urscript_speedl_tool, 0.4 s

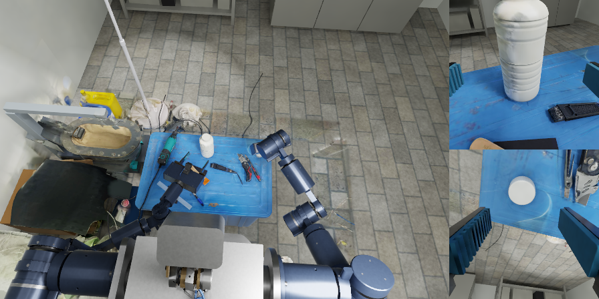R 207 1140 590, -7 94 33, -97 1 -25, 53. L -102 1138 537, 42 28 87, 90 -1 -43, 92. Camera 1256, 2 89 46, 100 -2 0

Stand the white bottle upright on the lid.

halt
